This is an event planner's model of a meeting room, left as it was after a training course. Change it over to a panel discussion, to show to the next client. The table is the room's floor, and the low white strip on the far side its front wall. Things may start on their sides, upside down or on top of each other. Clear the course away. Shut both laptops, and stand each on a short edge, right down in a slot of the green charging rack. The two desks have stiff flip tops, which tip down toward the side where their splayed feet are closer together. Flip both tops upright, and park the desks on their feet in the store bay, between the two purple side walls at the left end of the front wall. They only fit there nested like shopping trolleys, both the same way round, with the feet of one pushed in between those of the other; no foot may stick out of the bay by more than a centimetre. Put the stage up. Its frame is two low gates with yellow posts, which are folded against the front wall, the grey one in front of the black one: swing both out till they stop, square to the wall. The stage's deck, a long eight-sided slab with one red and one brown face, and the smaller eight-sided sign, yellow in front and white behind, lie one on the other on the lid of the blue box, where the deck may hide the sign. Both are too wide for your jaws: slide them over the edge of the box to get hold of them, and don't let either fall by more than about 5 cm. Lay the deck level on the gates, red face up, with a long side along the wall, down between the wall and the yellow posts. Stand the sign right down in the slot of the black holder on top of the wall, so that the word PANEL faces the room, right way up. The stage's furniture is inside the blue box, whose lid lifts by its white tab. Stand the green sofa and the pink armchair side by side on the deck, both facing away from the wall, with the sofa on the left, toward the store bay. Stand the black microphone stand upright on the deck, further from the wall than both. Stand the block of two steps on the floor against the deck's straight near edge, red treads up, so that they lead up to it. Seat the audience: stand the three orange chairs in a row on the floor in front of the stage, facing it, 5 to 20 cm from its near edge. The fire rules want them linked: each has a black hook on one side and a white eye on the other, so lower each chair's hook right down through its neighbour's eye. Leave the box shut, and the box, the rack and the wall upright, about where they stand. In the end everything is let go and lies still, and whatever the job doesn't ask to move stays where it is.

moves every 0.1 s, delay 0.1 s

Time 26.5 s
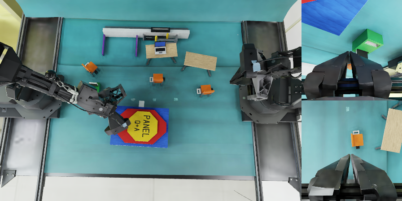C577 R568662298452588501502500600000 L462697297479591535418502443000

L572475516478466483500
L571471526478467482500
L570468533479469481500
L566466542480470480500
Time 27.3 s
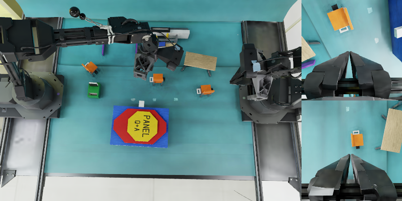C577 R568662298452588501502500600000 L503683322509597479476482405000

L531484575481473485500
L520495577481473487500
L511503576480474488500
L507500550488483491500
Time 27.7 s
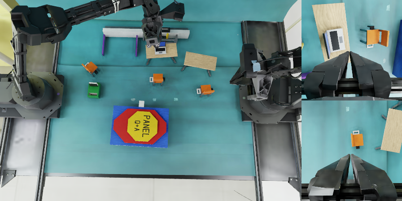C577 R568662298452588501502500600000 L510686347529588462504459409000

L506491526496492493500
L508485504500499495500
L510484499501501495500
L508484501502500495500
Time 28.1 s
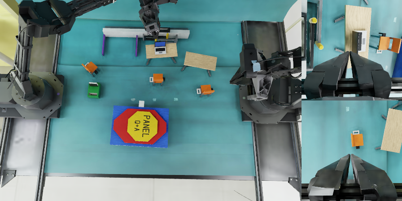C577 R568662298452588501502500600000 L509688353533585459510454412000

L507484503502500495500
L504487503502500496500
L503488503502500497500
L502489501
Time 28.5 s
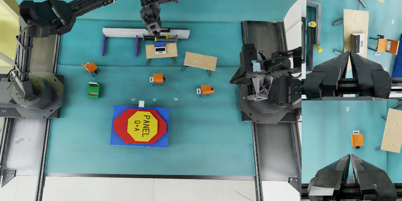C577 R568662298452588501502500600000 L511686353535585460509454411000

L501491501
L500494500
L500497501
hold
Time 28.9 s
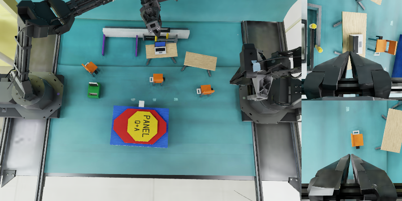C577 R568662298452588501502500600000 L511684353536585461508455411000

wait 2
L502510498500500499500
L504522496
L503524490499500499500
L500523486
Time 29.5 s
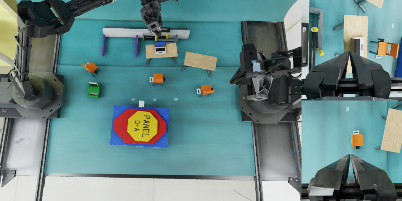C577 R568662298452588501502500600000 L512686353539584462507456410000

L500515481
L500507479
L499504485
L498507486
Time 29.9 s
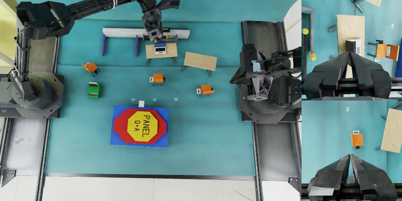C577 R568662298452588501502500600000 L513689348539584462506456410000

L497509487
L498510488
L498509490
L498509492
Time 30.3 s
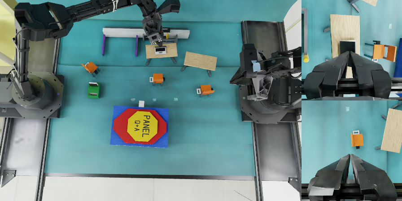C577 R568662298452588501502500600000 L513690345539584462506456410000

L497512493
L497513493
L497513492
L497511493
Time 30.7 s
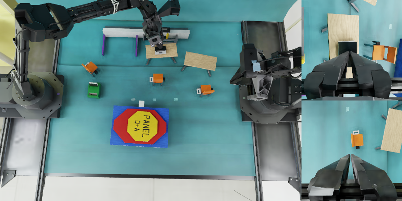C577 R568662298452588501502500600000 L514692344540584462507456411000

L498509494
L497508496
L497507496
L496508496
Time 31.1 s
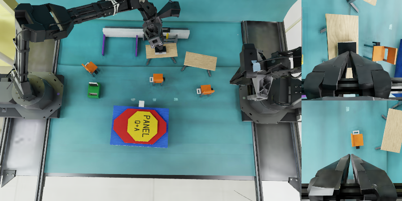C577 R568662298452588501502500600000 L514692343540583462507456410000

L496508497
L497507497
L498505498
L499504498
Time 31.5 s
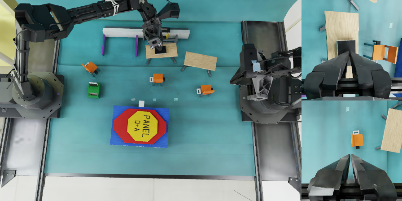C577 R568662298452588501502500600000 L513693343539584461507455411000

L500503499
L500502499
L500502500
hold
L500502500
L500502500
L500502500
hold
L499502501
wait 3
L496488501
L492475502
L485458494503501501500
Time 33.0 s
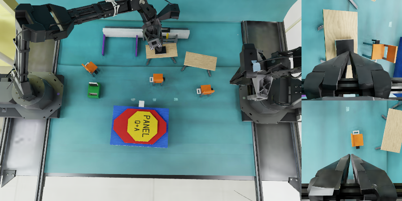C577 R568662298452588501502500600000 L512693341536584459507454411000

L482441486506501499500
L475437473509501498500
L469442461509502498500
R480494512496515496540 L462449455510502499500
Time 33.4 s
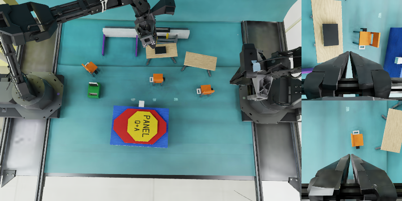C577 R568662298452588501502500600000 L503676335535587465506461408000

R460486524492529492540 L458453455511502498500
R444488534491537490540 L453461459511501498500
R439492539492539491537 L449465461510501498500
R437502542493539491524 L445473463510501497500
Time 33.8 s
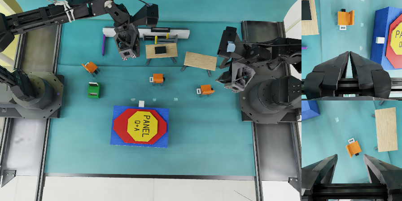C577 R552660308465593509544508590057 L488661319535590475503473404000

R438508544494539492510 L441479465510501497500
R441517546496538494500 L438487468510501496500
R444523547498537494500 L436493471510500496500
R448530546499536495500 L435503476510500495500
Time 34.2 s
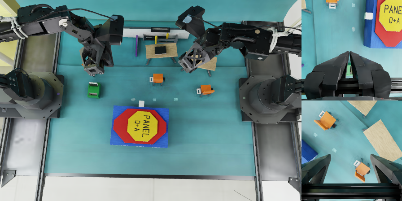C577 R530667323482597516582506557067 L466654307539591485500484401000

R451534546500535496500 L435510479510500495500
R457540547502534497500 L435520485510500494500
R461543547503534497500 L437528489510500493500
R477524531503521499500 L461522495506500496500
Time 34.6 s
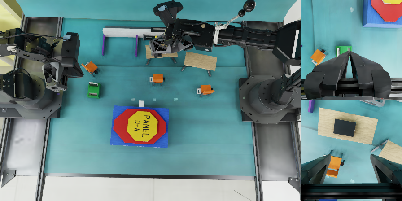C577 R514684339497598522599500515067 L442658300548588496498497400000

R491505515502508500500 L485514499503500499500
R497492505 L498507502
R498489502 L501506503
R499488503 L502505502
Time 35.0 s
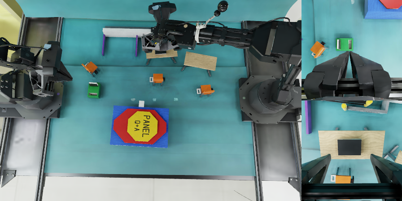C577 R512688342500597522600498508067 L437660299550586498497499400000

R500489502 L502506501
R500489502 L502504501
R499490501 L501502501
R499491501
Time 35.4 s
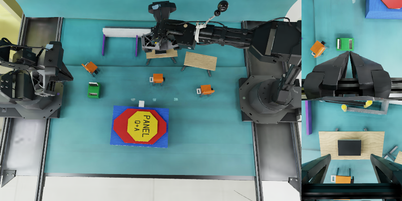C577 R512687342500597523600498508067 L438661300549587498498499400000

R500495501
R500497501
R500498500
hold
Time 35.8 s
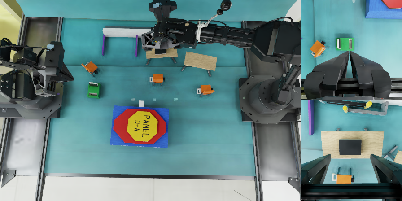C577 R512685343498597524600500508067 L438661300549587498498499400000

hold
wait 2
R501511502
R500521502498500499500
R501527503
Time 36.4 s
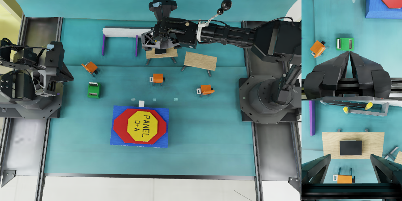C577 R511685343497597524600502508067 L438661300549587498498499400000

R502530502498500498500
R503529501498500497500
R503524498498499497500
R503522498498500497500
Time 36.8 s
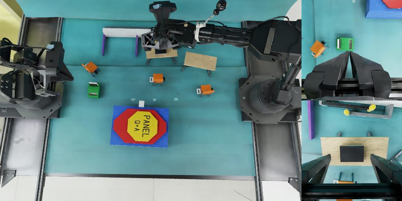C577 R511691345496597523600502507067 L438661300549587498498499400000

R504521499498500497500
R503522500498500497500
R504521500498500497500
R503516499499499497500
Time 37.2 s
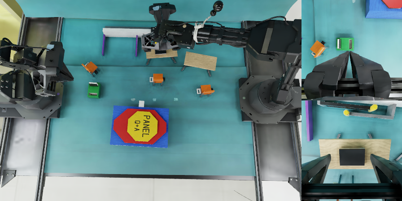C577 R511693345496597523600502507067 L438661300549587498498499400000

R502511498499499498500
R502509498
R503511498
R502511497
R502510497
R502510498
R502510498
R503509498
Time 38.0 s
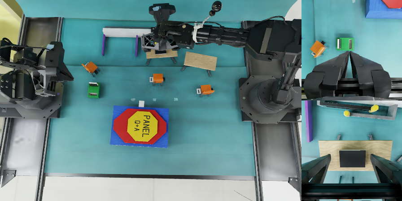C577 R511694345496597523600502507067 L438661300549587498498499400000

R502506498
R501505498
R500503499
R500502499
